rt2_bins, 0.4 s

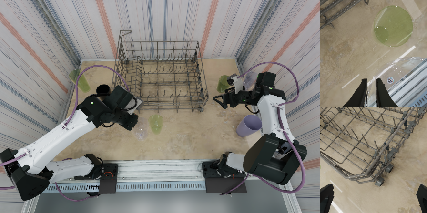R 309 -297 205, 53 57 -62, 58 -78 -22, 90. L 184 109 197, 23 -35 -91, -59 -79 15, 10. Camera -112 -5 845, 49 0 -87, -1 -100 -1

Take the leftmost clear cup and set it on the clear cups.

0 98 154 132 149 102 147 0 137 99 137 133 126 140 255
